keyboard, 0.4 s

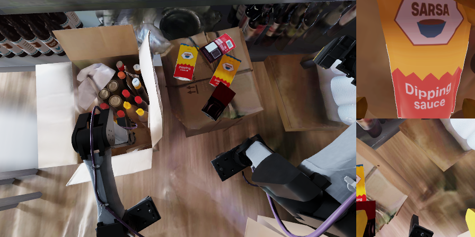R 379 386 201, 26 89 38, 81 1 -58, 93. L -251 978 112, -5 99 12, -20 -13 97, 87. Camera 1026, -1 97 23, 100 1 0

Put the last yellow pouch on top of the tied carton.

L> f21 w1 x1
